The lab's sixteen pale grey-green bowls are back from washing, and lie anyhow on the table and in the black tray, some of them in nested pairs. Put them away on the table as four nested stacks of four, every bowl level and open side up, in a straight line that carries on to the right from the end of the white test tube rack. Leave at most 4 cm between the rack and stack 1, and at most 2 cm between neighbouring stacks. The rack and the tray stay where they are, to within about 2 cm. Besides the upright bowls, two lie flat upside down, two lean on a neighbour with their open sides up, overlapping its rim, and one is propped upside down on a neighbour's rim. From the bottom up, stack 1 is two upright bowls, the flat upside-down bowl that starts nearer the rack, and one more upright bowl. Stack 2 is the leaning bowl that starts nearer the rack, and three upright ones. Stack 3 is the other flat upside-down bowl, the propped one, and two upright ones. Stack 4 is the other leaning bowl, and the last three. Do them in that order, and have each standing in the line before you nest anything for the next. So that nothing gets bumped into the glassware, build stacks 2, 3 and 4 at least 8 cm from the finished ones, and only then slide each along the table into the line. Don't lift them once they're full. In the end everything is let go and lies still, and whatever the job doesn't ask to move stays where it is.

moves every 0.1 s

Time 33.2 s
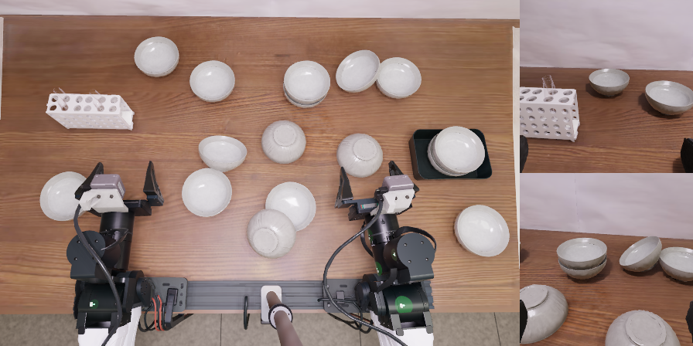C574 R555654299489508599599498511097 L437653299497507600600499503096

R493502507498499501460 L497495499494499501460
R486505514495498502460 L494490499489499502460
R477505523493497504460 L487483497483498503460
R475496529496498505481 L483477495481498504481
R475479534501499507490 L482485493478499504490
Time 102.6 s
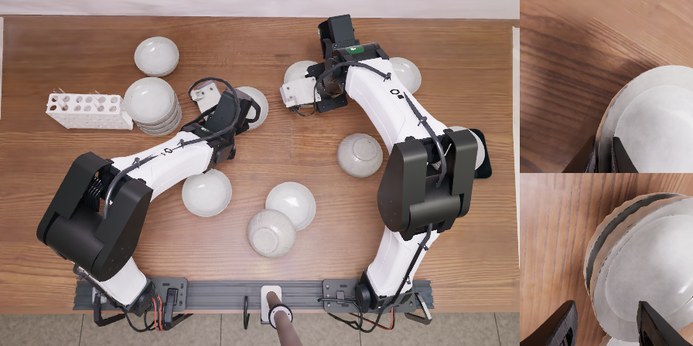C574 R538678351491595530471468590037 L483685341495574567587470539011

R499517501 L497509495
R499514500 L497507495
R499514500 L497506495
R499514500 L497507495
R500512499 L497506496
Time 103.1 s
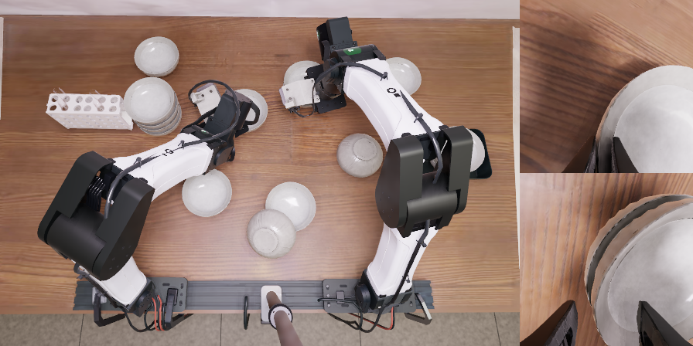C574 R538680351491595530471469591037 L483687341495574567587471539011

R499507499 L499503498
hold
hold
hold
hold
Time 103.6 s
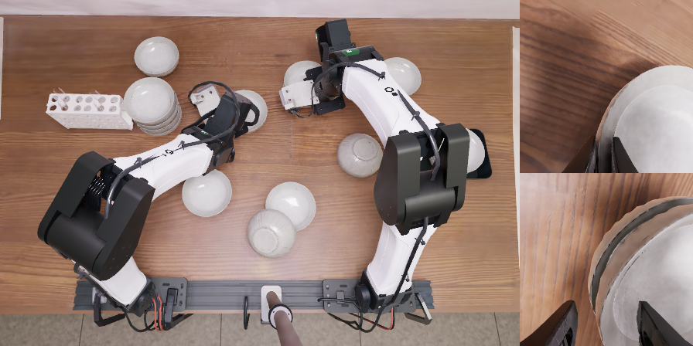C574 R538682351491596528471471591037 L482687340495574567587471539011

R500499500500500500462 L500501499500500500528
R500499500500500500462 L500501499500500500528
R500499500500500500484 L499501499499500500522
R500499500500500500492 L499502498
R500500500500500500492 L498502497
R500499500500500500492 L498502497
L499495491
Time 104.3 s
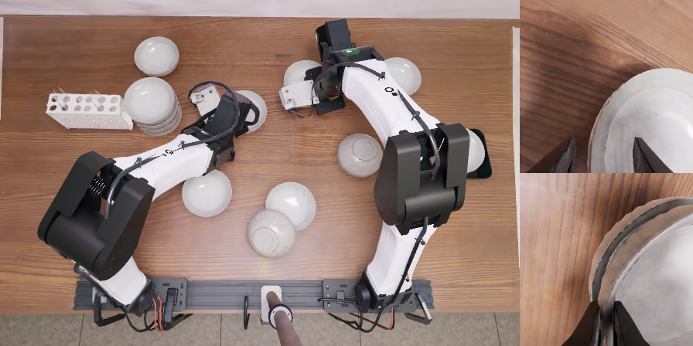C574 R538682351491596528471470591009 L483687341496574567587470538037

L499487485
L500474481499502501500
L500461480499504502500
L498452487499506504500
L496451491497508507500
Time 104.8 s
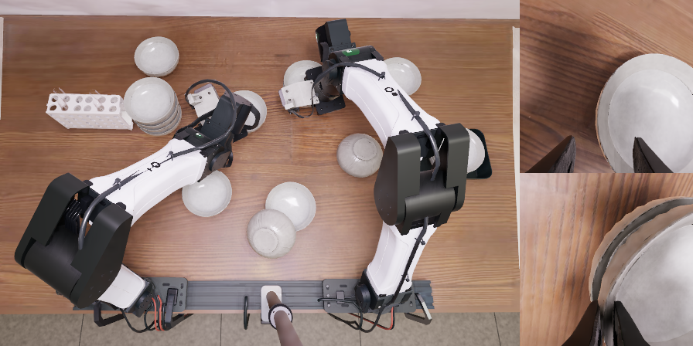C574 R538682351491596528471470591009 L483678335496576565589473537037

L494451499495510509500
L492450502495512510500
R500489500 L488452504494513511500
R500479500 L482455507493513511500
R500465501 L478461512493513511500
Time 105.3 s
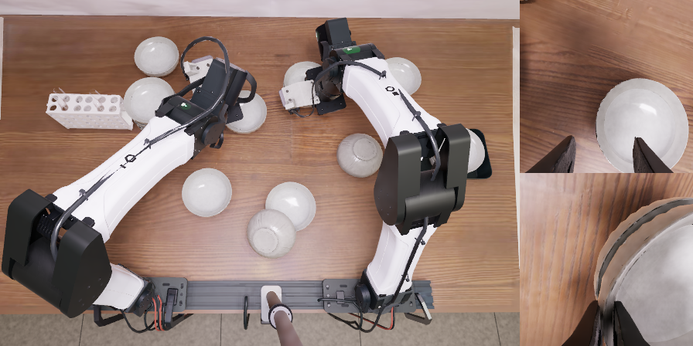C574 R538680350491596526471473592009 L480661338495578562595485527037

R500454503 L477466516492513511500
R494451499 L475477520491514511500
R488453493 L476488523490515511500
R477462486 L475499524490515511500
R466467481 L476502526491516511500
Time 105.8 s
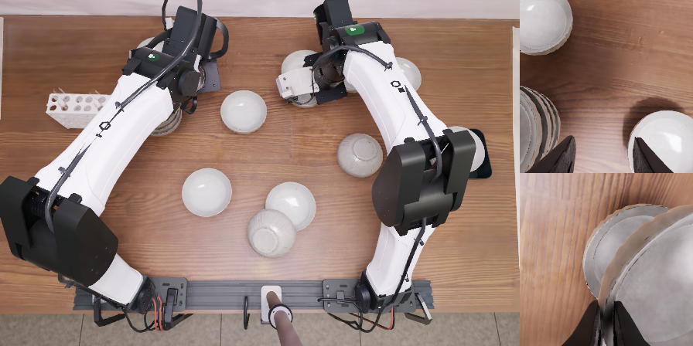C574 R534669349491597524470474592009 L469653349492582557599498516037

R460471480503501500492 L478504528492516510500
R460473482505502500492 L478505530493516510500
R463476485506503500492 L479508529493516510500
R465478487507504501492 L479511529493515510500
R466482487507504501492 L481515528493515509500
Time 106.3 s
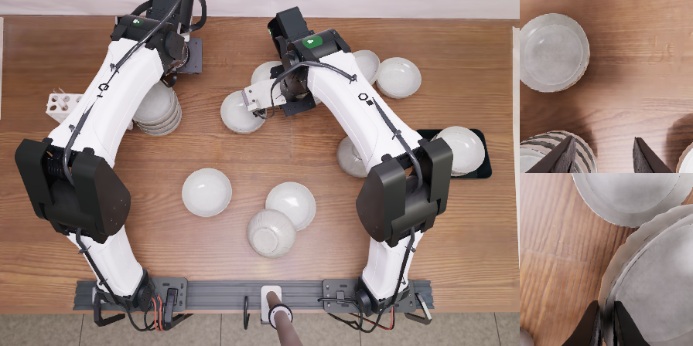C574 R517667341490597522468476591009 L460658362489585551599512501037

R466485486506504500492 L481518528493515509500
R466490486506504500492 L482521526493515509500
R466493487506504501492 L483523524494515509500
R478493493506504501492 L489516516496511506500
R483499497506504501492 L492515513496510505500
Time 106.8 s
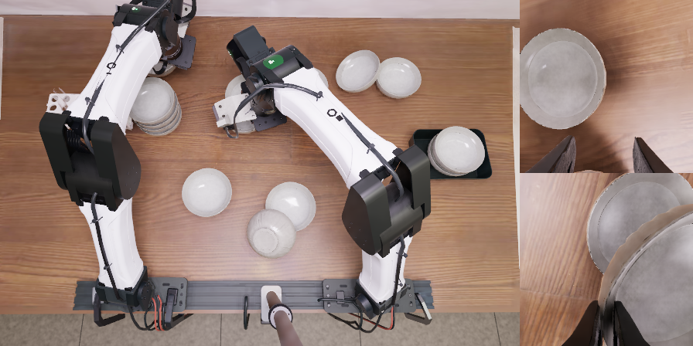C574 R503668333490597522468476591009 L453668371487588545597522486037

R486502501506504501492 L494513513497509504500
R486504501506504500492 L493514515498509504500
R487501502506502501492 L493512510498507503500
R491499504505502500492 L494510508499506503500
R497499506505502500492 L497507509500505502500
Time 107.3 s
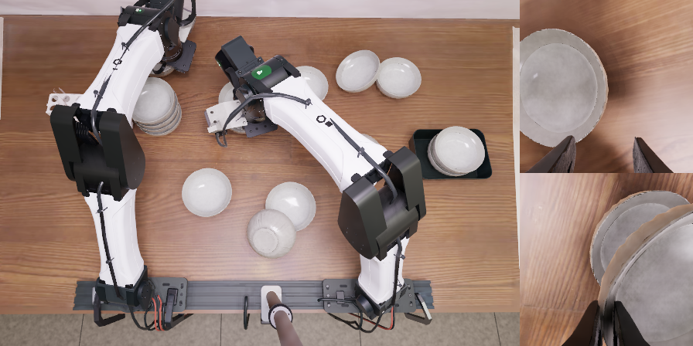C574 R499670332490597524469474592009 L451674373486590542594526477037

R498497507505502500492 L498506510501505502500
R498498507505502500492 L497507510501504502500
R499498506504502500492 L497506510501504502500
R499498504504501500492 L496505510501503502500
R499498503 L496505510501503502500
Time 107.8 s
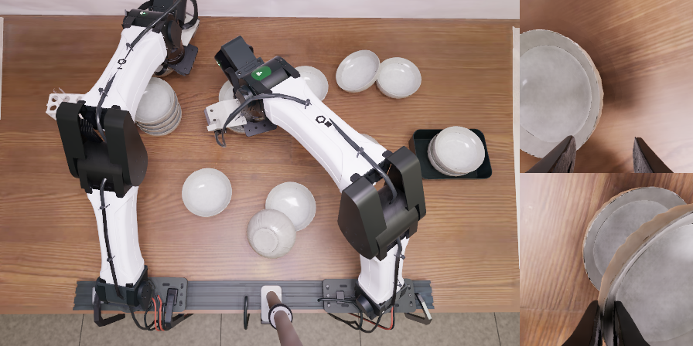C574 R499670333491596526471472591009 L451678374485590541592528472037

R499497501 L495503510502503502500
R499495501 L496500509502502501500
R499495501 L496498509
R500496500 L496498508
R500496500 L496497508
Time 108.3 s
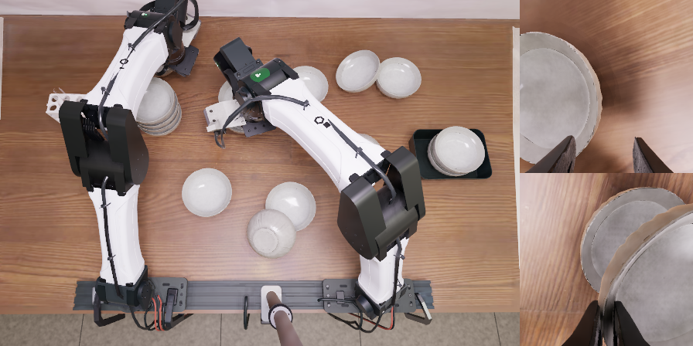C574 R499670333491596528471471591009 L451679374485590541591529470037

R500496500 L496497508
R500496500 L496496508
R500496500 L496497506
R500496499 L498499503
R500496500
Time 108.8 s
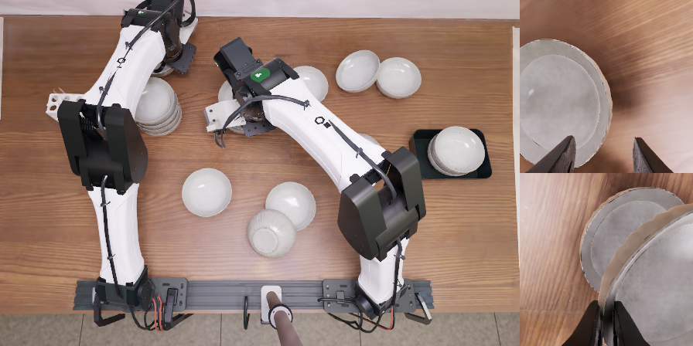C574 R499670333491596528471471591009 L449678376485589542591529471037

R500497500
hold
hold
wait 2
R499510500 L500508504
R499518501 L498515507
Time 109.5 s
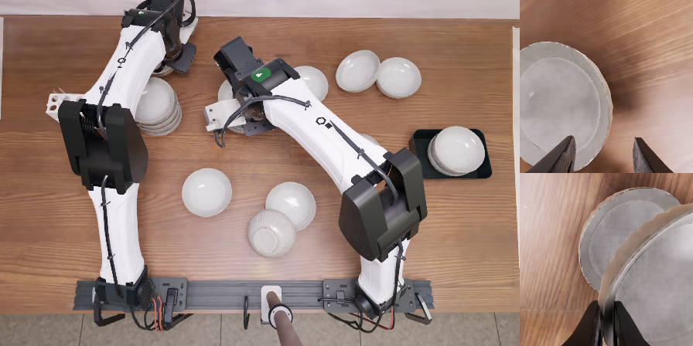C574 R499670333491595528471470591009 L449679377485589543591529471037

R498522501 L498517508
R498522502 L497515508
R496520503 L496508509
R496520503 L497503509
R497521502 L498502509
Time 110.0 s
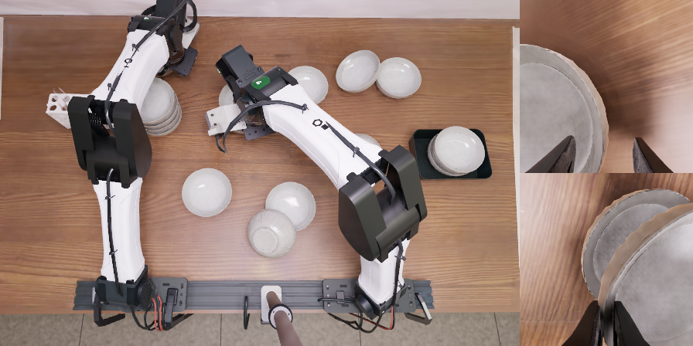C574 R499674333490595529471470591009 L449686379484590541591529470037

R497519502 L498501506
R498520501 L499503506
R498522501 L498504505
R499525500 L498505506
R499523500 L498503505
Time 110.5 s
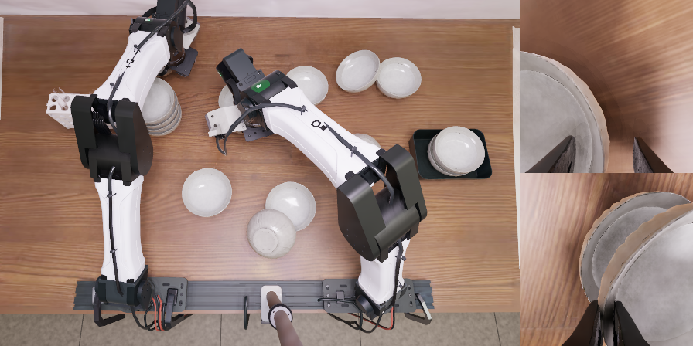C574 R498676334489595530471468590009 L448688380484590542591530471037

R499521500 L499500504
R499519500 L499497503
R499520499497500498492 L500496502
R500518498497500498492 L500496502
R501512498 L500496502
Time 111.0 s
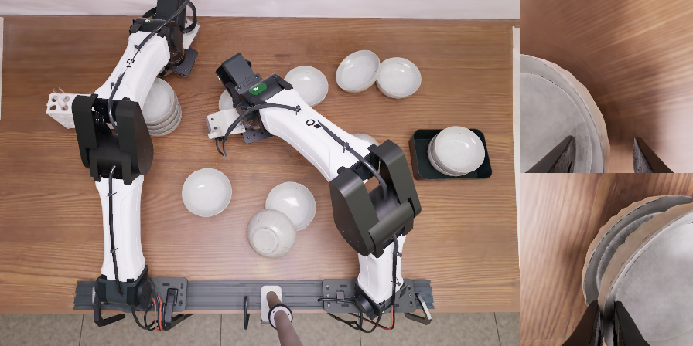C574 R498681334490595528471470591009 L448689381485590542591529471037

R500504499 L500497501
L500497501
hold
hold
R500499500500500500530 L500499499500500500463
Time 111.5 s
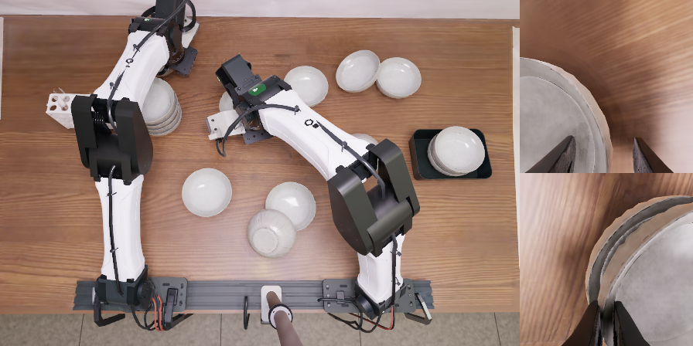C574 R498681334491595528471470591009 L448688381485589542591529471037

R500499500500500500530 L500499499500500500463
R500499500500500500523 L500499499500500500483
L500499499500500500490
L500499499500500500490
L499500499500500500490
R502491496
R503481494
R504470491499503501500 L500489499
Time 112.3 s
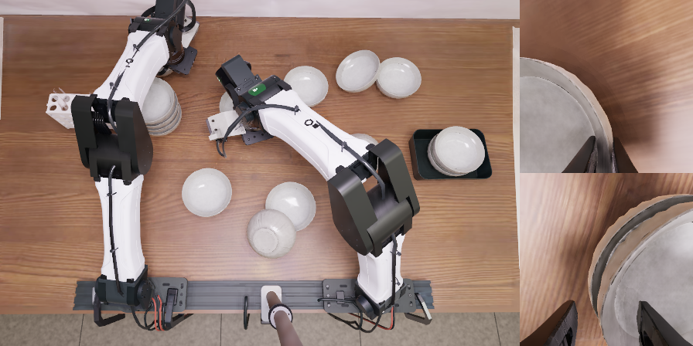C574 R499681333492596527471472591038 L448688381485589543591529471010

R505457491499506503500 L500479499
R510451496499513507500 L500465499
R516451500497518510500 L500452500
R524461505495521511500 L503447498
R531472509493523512500 L505450492
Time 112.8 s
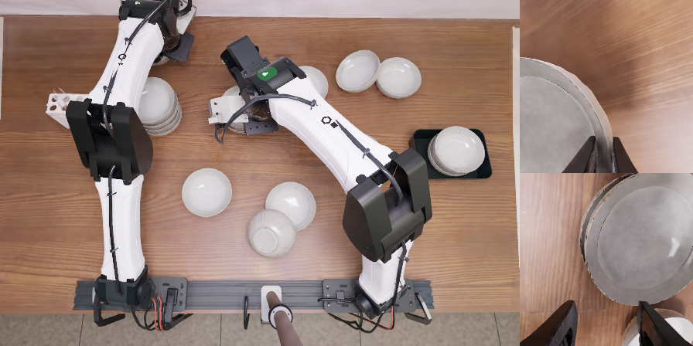C574 R502669334490596527489472595038 L448675382486588545591529471010

R534480511492524512500 L512458484
R531483510492524513500 L517461479497499501490
R527483511493523514500 L525468475497499501490
R525486512494522515500 L530469473497499502490
R525489513494522515500 L532468471
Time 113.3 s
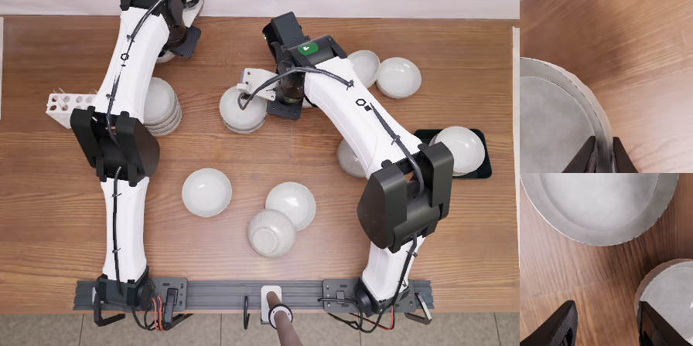C574 R516667339486596522522481596038 L456666376487591540591527469010

R525492515494522514500 L531461472502498501490
R524493516494523514500 L530461472504497501490
R523497517493522514500 L529464471504497501490
R524504516492522514500 L530470472504497502490
R524508516491522514500 L531476473503496502490
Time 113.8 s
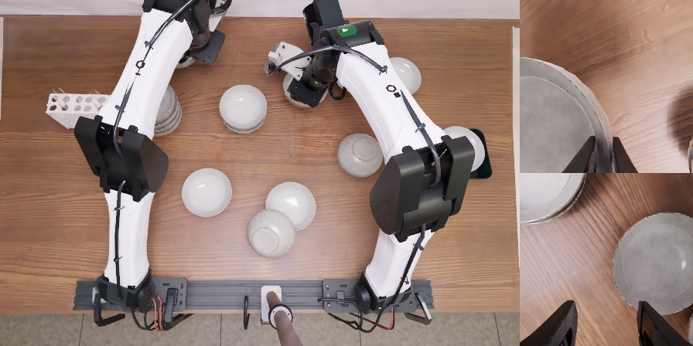C574 R526666346480595523548489587038 L469658367488590541591527468010

R524508516491523514500 L531481472502496502490
R522506517492523515500 L531483471502496501490
R522505518493523515500 L529484470502496502490
R522506518493522515500 L529483470503496501490
R522507519493522515500 L529484472504496501490
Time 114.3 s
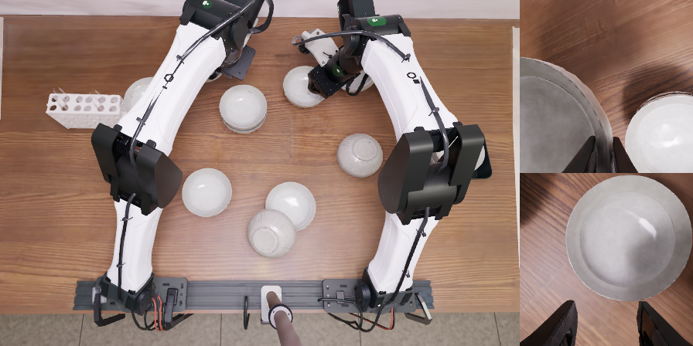C574 R538670353474594522575506566038 L485658356487591540591527467010

R521508520493522515500 L529487471504496501490
R521510519493523515500 L528490473504496502490
R520511519493523514500 L528492474504496502490
R512507514495516511500 L517490482504496501490
R507507514497514511500 L513493484504496501490
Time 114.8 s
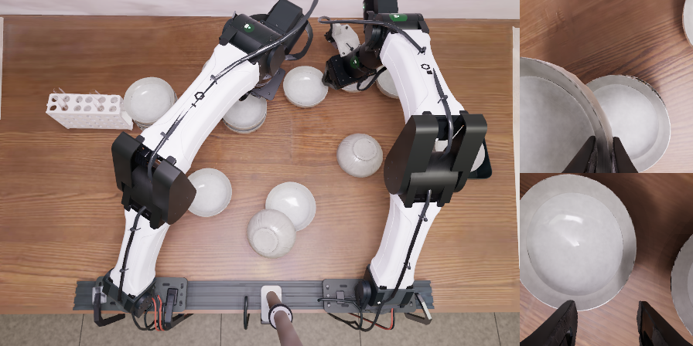C574 R547676359469593522588520542038 L499660346488591539590527466010

R504506513498513510500 L510495486504496502490
R504507514498513510500 L511494487505496501490
R503506512499510508500 L509490491506497501490
R504503510500506507500 L508492493506497500490
R503499508501503505500 L505491496506497500490
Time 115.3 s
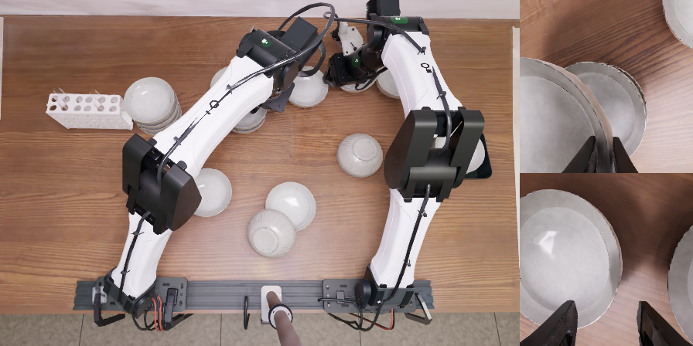C574 R548679361466591522591526530038 L503664342486591538591527468010

R501497506502501504500 L502492498506497501490
R500497506502501504500 L503491498506498501490
R500498505502501504500 L503491497506498501490
R500498504501500504500 L503492497505499501490
R501499503 L503491497505499500490
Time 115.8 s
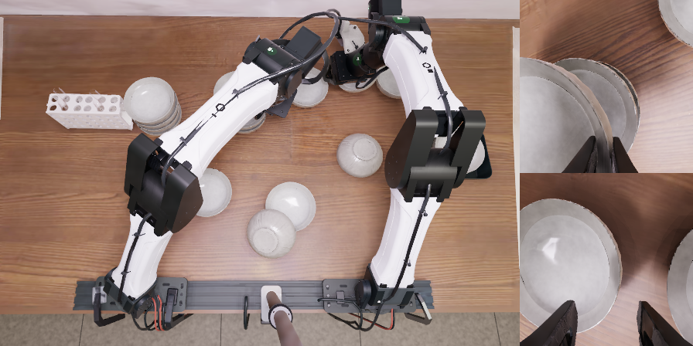C574 R548678362464590524591528530038 L504667340485591538591528469010

R501499502 L502489498505498500490
L501487499505498500490
L501485499506499500490
L500485499505499501490
L500485499505499501490
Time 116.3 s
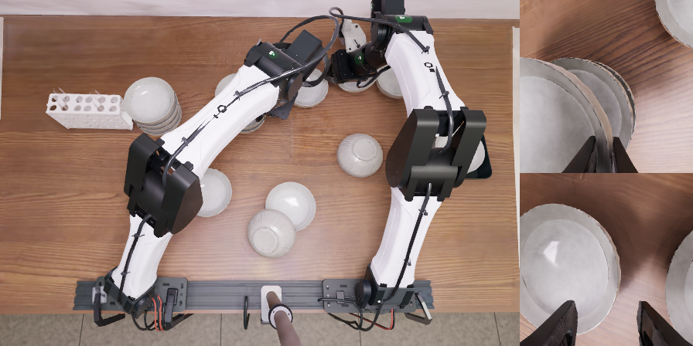C574 R548678363463589524591530530038 L505668340486591538591527469010

L500483500505499501490
L499483500505499501490
L499484500504499501490
L499486500503499500490
L498492500
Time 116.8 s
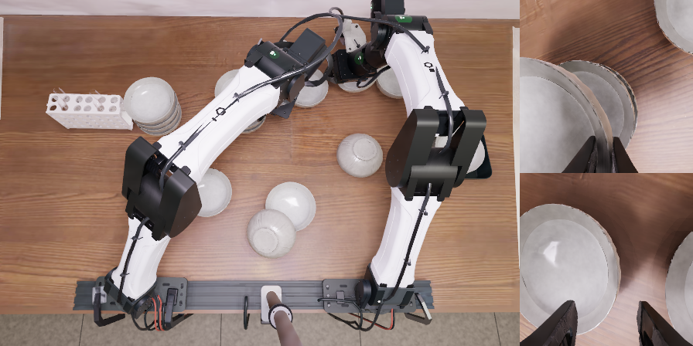C574 R548678363463590524591530530038 L505665340485590542591529471010

L498497500
hold
hold
hold
hold
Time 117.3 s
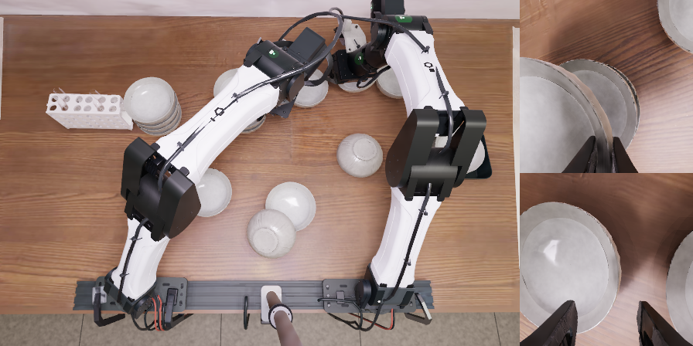C574 R548678363463590524591530530038 L505664340485589542591529471010

hold
R498508503 L503511501
R496515505 L504519502
R495518507 L505524502
R496517507 L505528501
R495514507 L505528501
R494511506 L506527501
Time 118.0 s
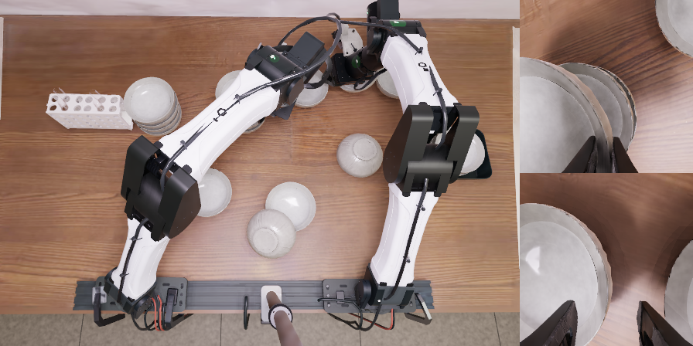C574 R548683364463590523591530530038 L505667341485589543592529472010

R493511505 L505527501
R494510504 L505526500
R494511503 L503527499
R494511502 L503529498
R494511502 L502532497497501502490
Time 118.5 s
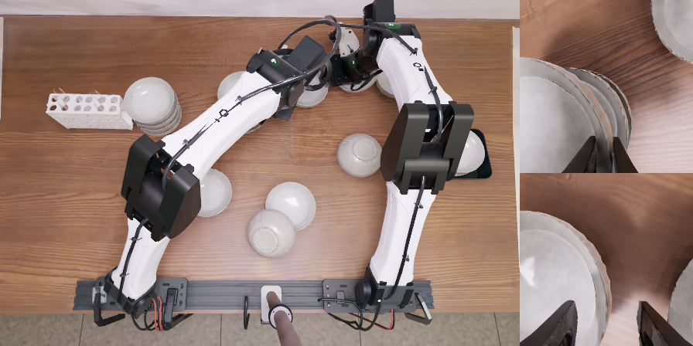C574 R547686366462590524590530531038 L506670341486589544592528472010

R494509502 L502529498498501502490
R496508501 L502525498498501502490
R497508500 L502521499
R497507499 L502519498
R497506499 L501519498498500502490
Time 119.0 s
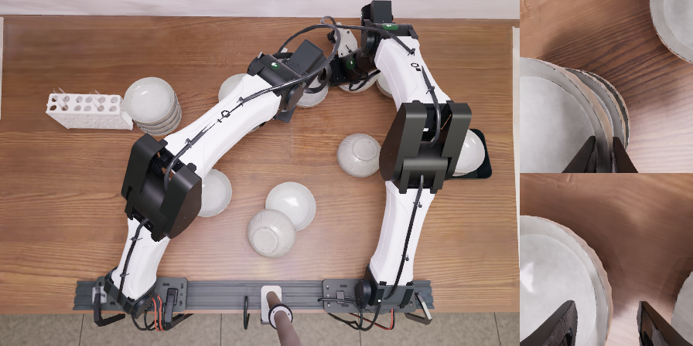C574 R546687366462589524590530531038 L506672342487589544592528472010

R497506499 L501519497497500503490
R498505498 L501518497497500503490
R499504499 L500515498498500502490
R501502499 L499510499
L499504500
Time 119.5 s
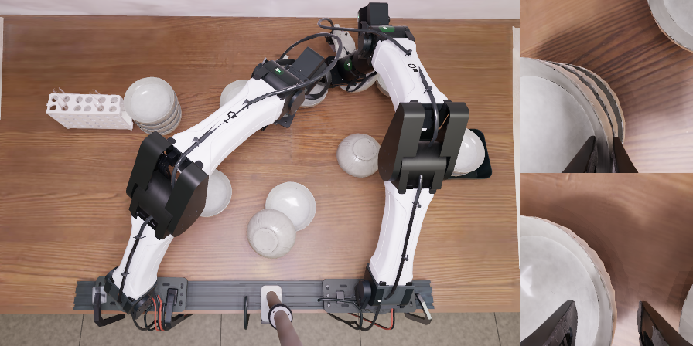C574 R545688366463590524591530530038 L507676340485589542591529471010

hold
hold
hold
hold
R500499500500500500462 L499500501500500500528
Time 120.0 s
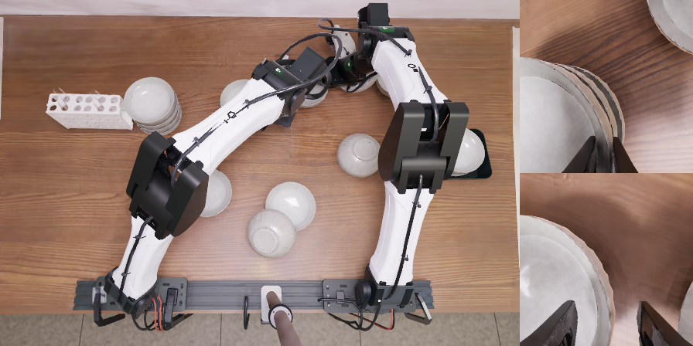C574 R545688366463590524591530529027 L507676341485589543591529472013

R500499500500500500462 L499500501500500500528
R500499500500500500484 L500500500500500500522
R500499500500500500492
R500500500500500500492
R500500500500500500492
R500490500 L502491495
R500480500 L503482491
R500466499 L504470486498501496500
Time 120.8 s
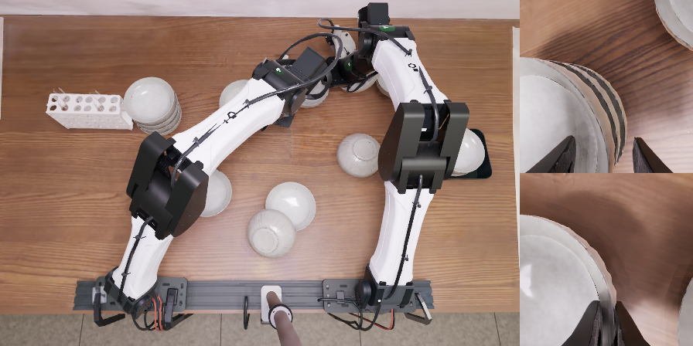C574 R545687365464590523591530529009 L507676340484589542591530472037

R499454501 L506459483498501491500
R498446501 L501451480497502483500
R497445498 L497444478498502476500
R491448492 L490447474497503471500
R486452487 L485456475497503469500
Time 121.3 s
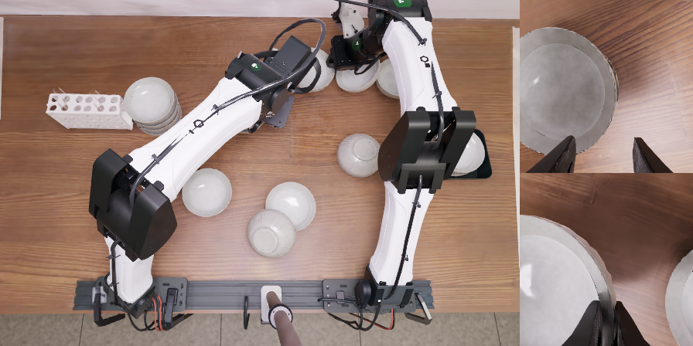C574 R546672367464590526591528530009 L505663333499592539594514470037

R477457483 L484468476496505469500
R472456482 L486475475497506468500
R468456481 L488477475498507467500
R468455480 L488477475499508467500
R468453480503502501492 L488475477501508466500
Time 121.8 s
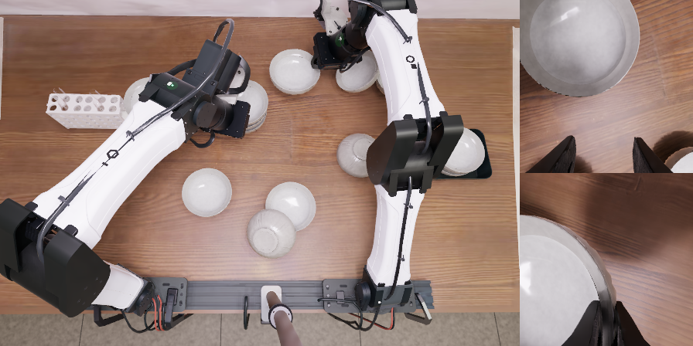C574 R534664361464591519591530529009 L491658322531590532593477472037

R467450481505502502492 L488475477501509466500
R466453481506502502492 L488476476501509466500
R465459481505502502492 L488476475502510466500
R464469480504502502492 L489474473502510466500
R464475482504502502492 L489472472503510467500
